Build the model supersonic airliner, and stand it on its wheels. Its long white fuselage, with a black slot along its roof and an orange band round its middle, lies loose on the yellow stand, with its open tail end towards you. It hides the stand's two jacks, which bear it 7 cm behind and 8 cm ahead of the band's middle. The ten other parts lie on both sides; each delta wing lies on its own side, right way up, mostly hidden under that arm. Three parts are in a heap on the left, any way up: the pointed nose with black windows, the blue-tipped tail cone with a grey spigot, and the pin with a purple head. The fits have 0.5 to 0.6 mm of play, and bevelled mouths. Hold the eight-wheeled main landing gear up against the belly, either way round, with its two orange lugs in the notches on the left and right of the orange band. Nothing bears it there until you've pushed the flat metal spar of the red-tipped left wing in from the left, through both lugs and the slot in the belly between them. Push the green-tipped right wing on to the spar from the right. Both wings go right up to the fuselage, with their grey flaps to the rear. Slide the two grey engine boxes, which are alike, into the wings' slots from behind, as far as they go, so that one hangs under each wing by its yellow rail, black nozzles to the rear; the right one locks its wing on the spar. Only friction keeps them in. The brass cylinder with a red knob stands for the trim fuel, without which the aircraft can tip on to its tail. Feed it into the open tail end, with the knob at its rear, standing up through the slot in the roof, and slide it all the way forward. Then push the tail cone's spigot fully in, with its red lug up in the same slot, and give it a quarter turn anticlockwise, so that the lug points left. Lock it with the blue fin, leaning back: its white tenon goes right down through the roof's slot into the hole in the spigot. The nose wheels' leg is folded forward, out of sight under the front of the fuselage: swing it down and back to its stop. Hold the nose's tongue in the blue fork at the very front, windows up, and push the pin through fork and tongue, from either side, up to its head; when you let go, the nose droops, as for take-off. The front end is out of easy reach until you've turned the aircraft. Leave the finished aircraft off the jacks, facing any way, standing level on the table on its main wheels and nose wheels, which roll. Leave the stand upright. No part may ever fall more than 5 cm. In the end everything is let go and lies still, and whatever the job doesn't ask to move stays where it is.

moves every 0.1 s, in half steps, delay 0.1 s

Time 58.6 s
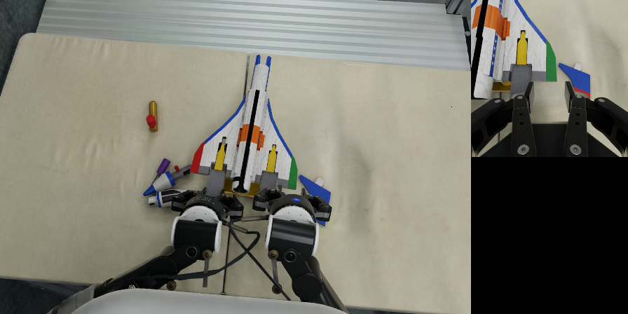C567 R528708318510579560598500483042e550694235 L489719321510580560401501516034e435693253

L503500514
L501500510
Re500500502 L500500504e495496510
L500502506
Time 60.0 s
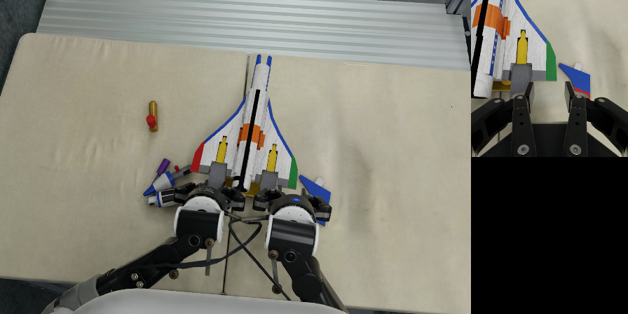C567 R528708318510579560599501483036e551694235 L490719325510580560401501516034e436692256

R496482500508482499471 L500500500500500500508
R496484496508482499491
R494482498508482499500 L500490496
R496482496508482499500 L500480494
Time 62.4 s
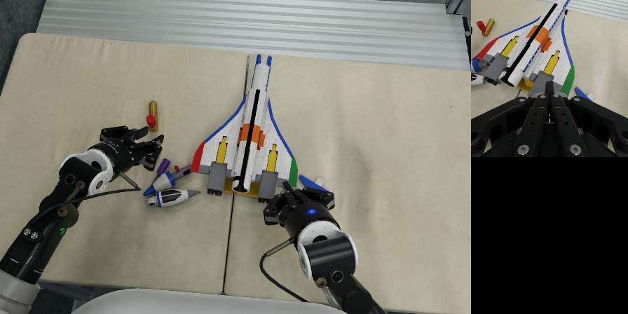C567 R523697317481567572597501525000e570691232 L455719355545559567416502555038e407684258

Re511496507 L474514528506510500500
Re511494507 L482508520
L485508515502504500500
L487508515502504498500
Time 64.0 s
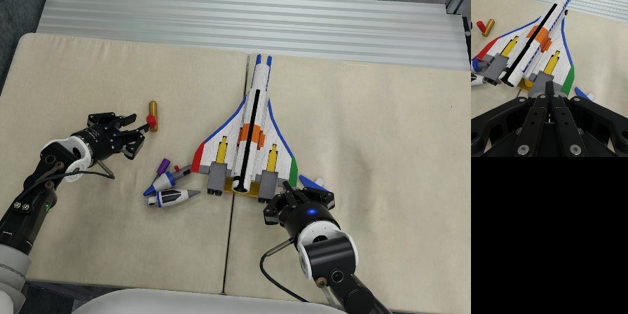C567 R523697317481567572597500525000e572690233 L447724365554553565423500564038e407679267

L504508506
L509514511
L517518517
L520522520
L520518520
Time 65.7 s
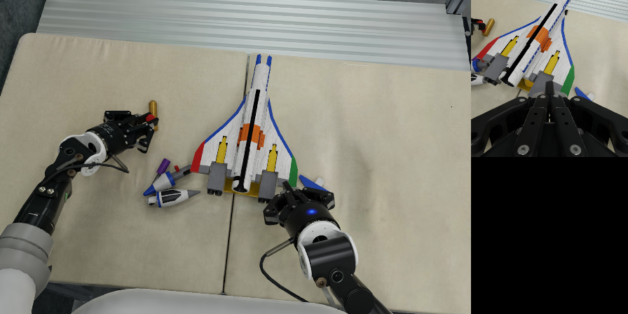C567 R523697317481567572597500525000e572690233 L452731371555552566423500564021e416676275

hold
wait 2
L502484496
L504466494
L512440479502502498490e453504468
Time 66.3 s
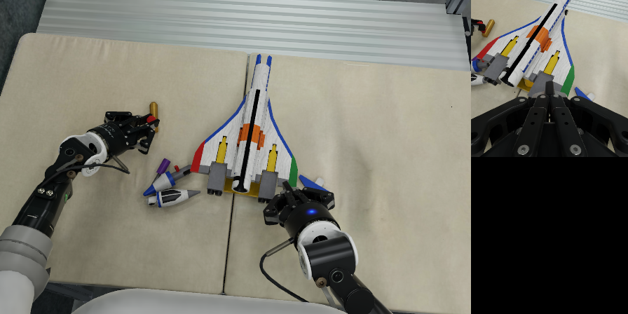C567 R523697317481567572597500525000e572690233 L453730369554554565424500564021e414677273

L521422464502504498490e445506460
L532428443502508502490
L539430435504508500490
L539444437502508498490
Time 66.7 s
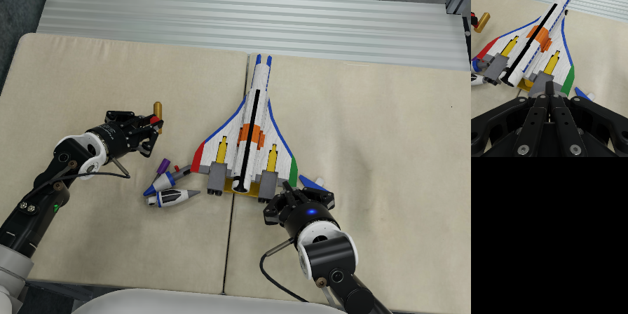C567 R523697317481567572597500525000e572690233 L459716360557554563426500567021e405679265

L532458445502506498490
L530460449502506498490
L532462447502506498490
L534464447502506498490
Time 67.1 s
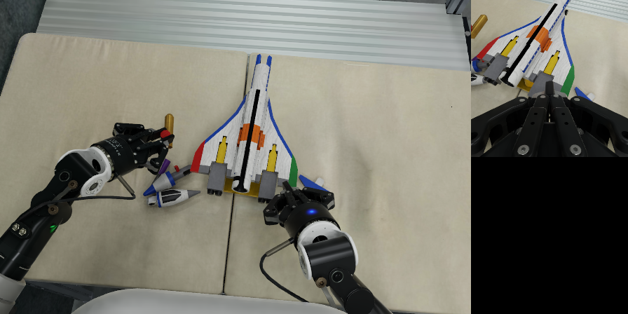C567 R523697317481567572597500525000e572690233 L466708348560553560430500571021e401681258

L532468449
L534470449502506498490
L536472445502508500490
L532476449502506500490
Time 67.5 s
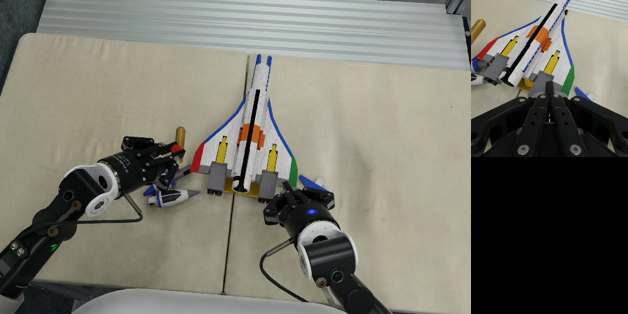C567 R523697317481567572597500525000e572690233 L473702337563553557433500574021e400683253

L534478449502506498490
L538480445502506498490
L536482449502506498490
L538486447502508498490
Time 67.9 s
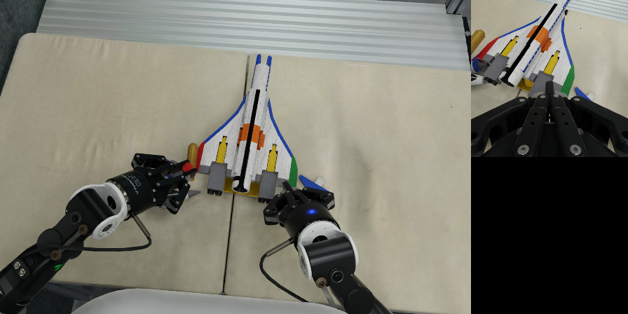C567 R523697317481567572597500525000e572690233 L480699325565553555436500577021e400684249

L540488443502508498490
L536490447500506498490
L536498449500506498490
L538502447502506498490
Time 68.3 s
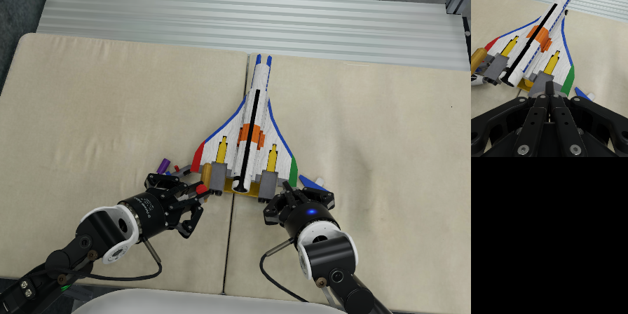C567 R523697317481567572597500525000e572690233 L487699314567554551439499580021e402686245

L536504449500506496490
L522500472
L521500484
L525502484502502498490
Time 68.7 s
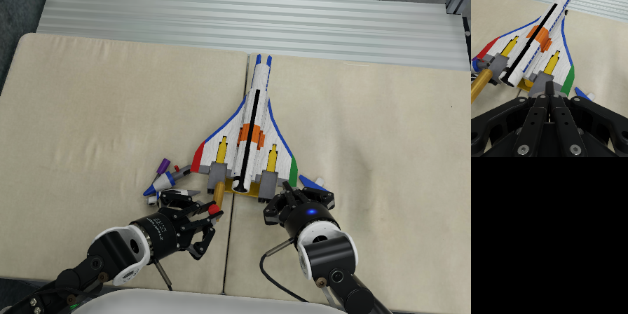C567 R523697317481567572597500525000e572690233 L492701306569554549442500581021e404689242

L528502480
L521500486
L517500489
L511498493
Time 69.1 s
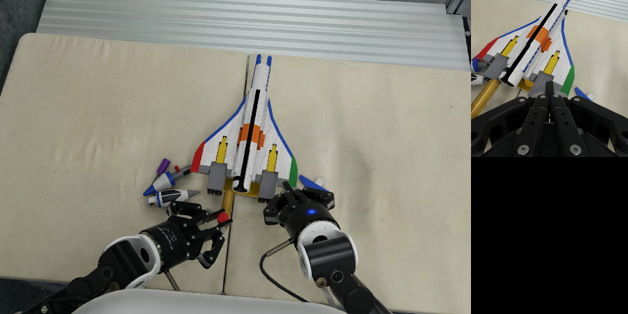C567 R523697317481567572597500525000e572690233 L496702303569553548443500582021e407690240

L512496497
L514494501
L516494499
L516494501
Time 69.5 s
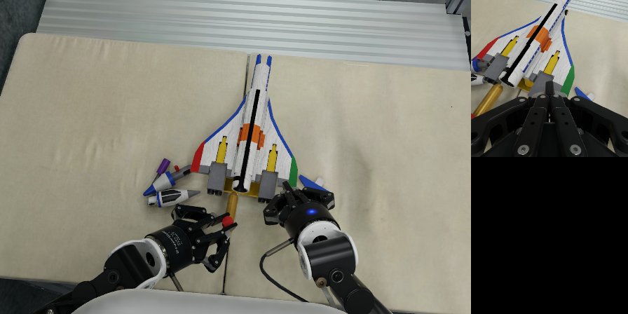C567 R523697317481567572597500525000e572690233 L499703301569553548443500582021e408691239

L514494501
L508492503
L504492504
L502492504
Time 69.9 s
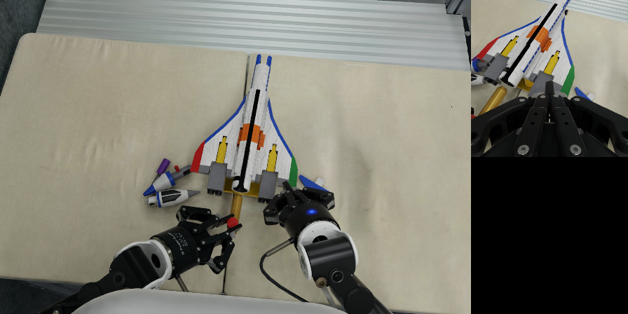C567 R523697317481567572597500525000e572690233 L500703301570553548443500582021e410692240

L502492504
L502492504
L502492504
L502494502
L502496502
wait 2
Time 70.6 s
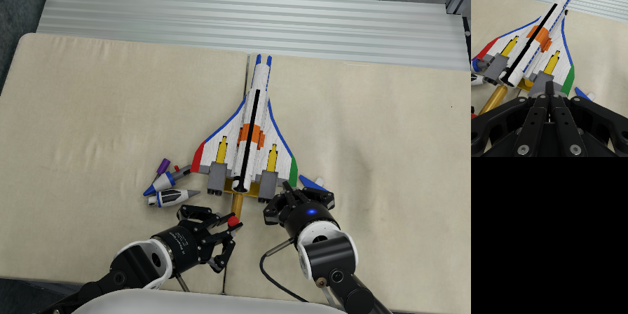C567 R523697317481567572597500525000e572690233 L501703301570553549443500582021e410692240

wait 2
L500498504502504500490
L503498510
L499500516
L499500516
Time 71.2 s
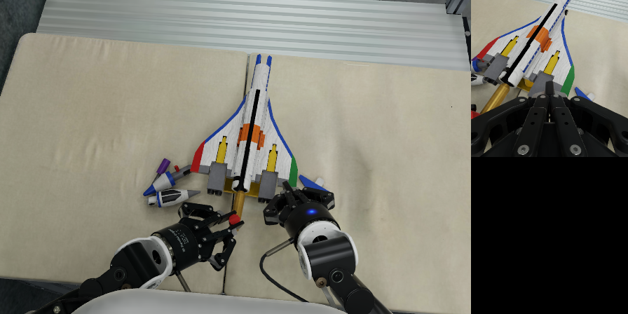C567 R523697317481567572597500525000e572690233 L501702302571552548444500583021e410692241

L501500514
L501500514
L501500516
L501498514
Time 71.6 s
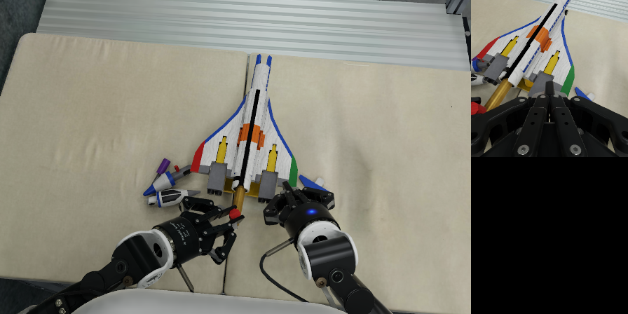C567 R523697317481567572597500525000e572690233 L502702305571552548444500583021e411691243

L503498514
L503498514
L503498514
L503500514
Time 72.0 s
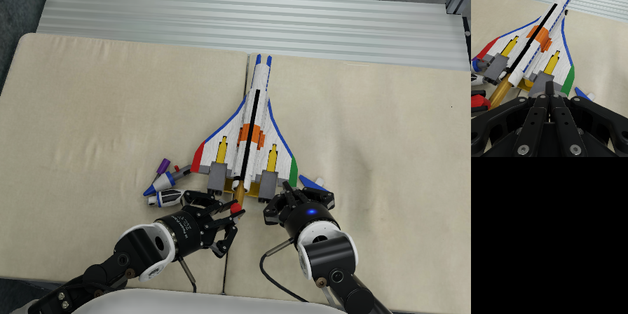C567 R523697317481567572597500525000e572690233 L502702308571552548444499583021e412691245

L501500514
L501498512
L501498514
L503500516
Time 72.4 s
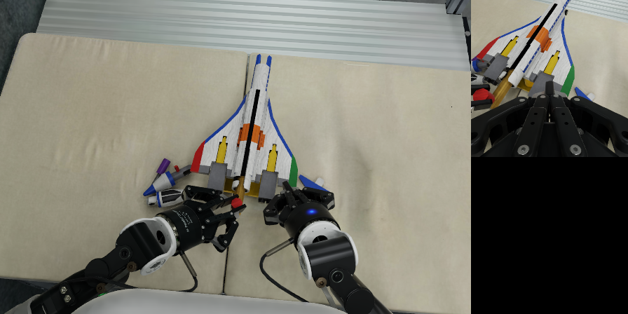C567 R523697317481567572597500525000e572690233 L502702310571552548444500583021e413691247

L503500514
L501498514
L501498514
L501500514
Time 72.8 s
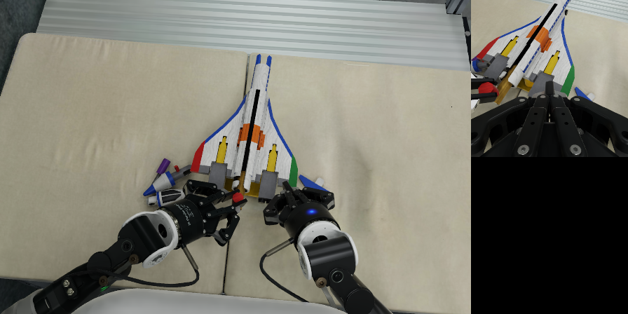C567 R523697317481567572597500525000e572690233 L503702313571552548444500583021e414691249

L503500514
L503500516
L501498514
L501498512
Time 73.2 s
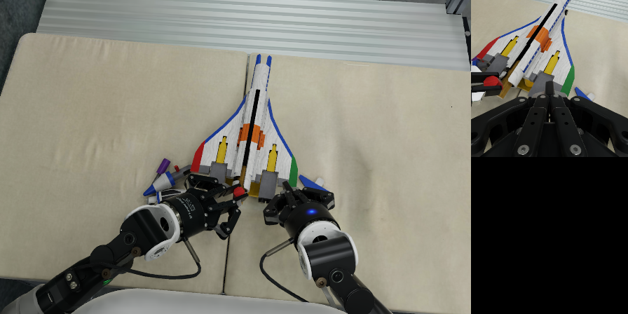C567 R523697317481567572597500525000e572690233 L503702316571552548444499583021e415691251

L503500514
L500500500
L500500500
hold
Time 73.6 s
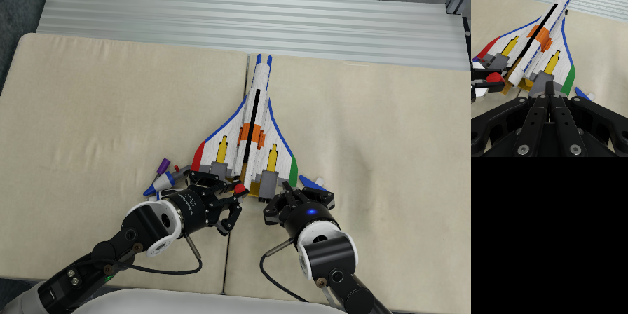C567 R523697317481567572597500525000e572690233 L504702317571552548444499583021e415690252

hold
L500500504
L499500508498500498490
L501500512
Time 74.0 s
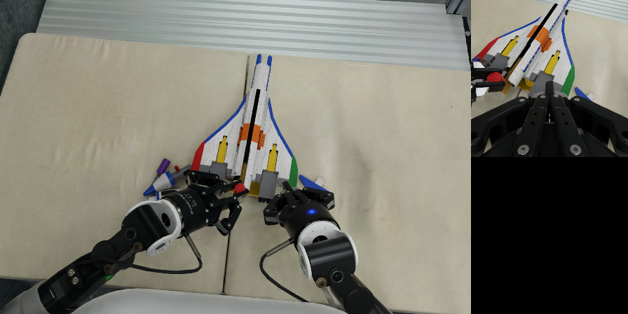C567 R523697317481567572597500525000e572690233 L504702318571552548444500583021e415690252

L501500514
L501500512
L501500512
L501500514
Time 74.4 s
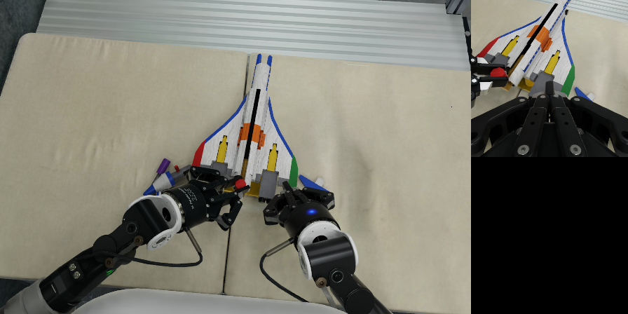C567 R523697317481567572597500525000e572690233 L504702320571552547444501583021e416690254

L501500512
L501500512
L501500514
L501500512
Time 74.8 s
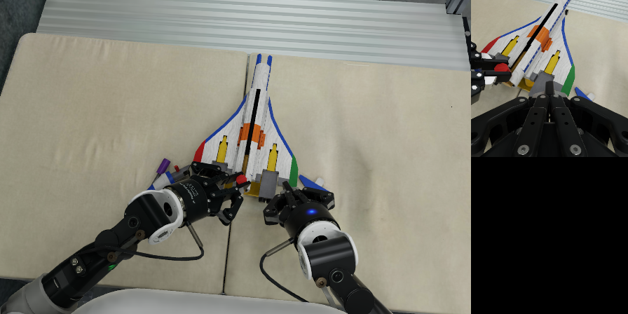C567 R523697317481567572597500525000e572690233 L505702322571552547444501583021e417690255

L501500512
L501500514
L501500512
L501500512
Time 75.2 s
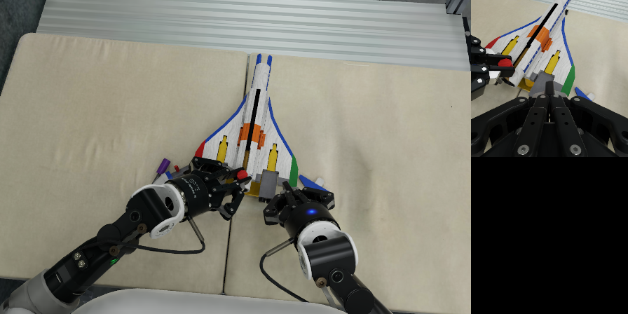C567 R523697317481567572597500525000e572690233 L505702324571552547444501583021e418689257

L501500514
L499500512
L499500510
L501500512
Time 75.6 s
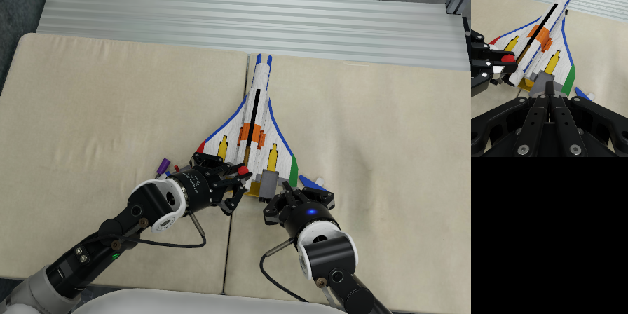C567 R523697317481567572597500525000e572690233 L506702326571552547444501583021e419689258

L501500510
L498500504
hold
hold
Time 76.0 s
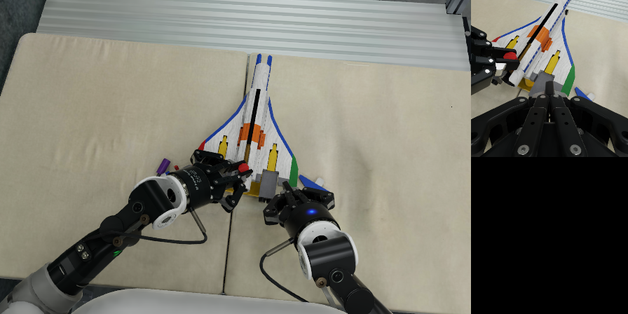C567 R523697317481567572597500525000e572690233 L506702328571552547444500583021e419688259

L498500500500500500518
L498500500500500500518
L498500500500500500515
hold
hold
